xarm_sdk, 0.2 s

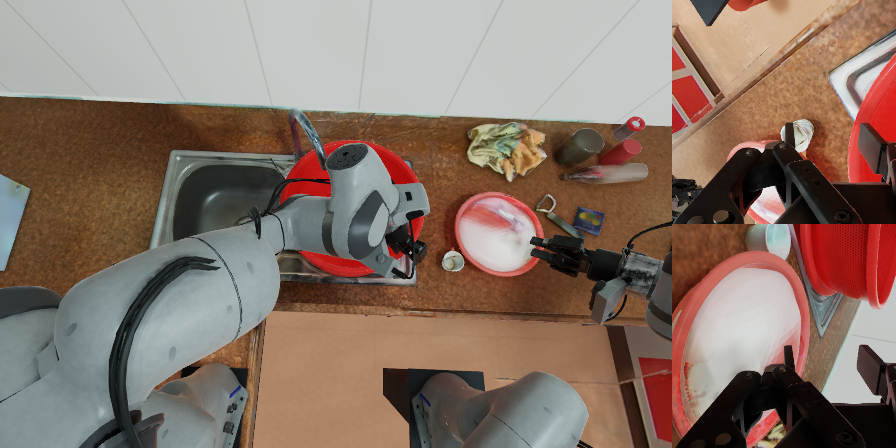R 379 -493 176, 44 70 -56, 31 46 83, 53. L 337 -164 217, -23 -45 -86, 54 68 -50, 53. Camera 154 2 950, 32 0 -95, 4 -100 1
right.set_servo_cartesian([379.1, -492.9, 175.9, 123.8, -0.7, 147.4])
right.set_gripper_position(515)
left.set_servo_cartesian([336.6, -163.7, 216.9, -150.0, 5.0, 144.0])
left.set_gripper_position(514)

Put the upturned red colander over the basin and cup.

right.set_servo_cartesian([410.0, -433.7, 184.1, 116.3, 0.8, 150.4])
right.set_gripper_position(508)
left.set_servo_cartesian([325.6, -39.4, 226.9, -142.4, 9.0, 156.9])
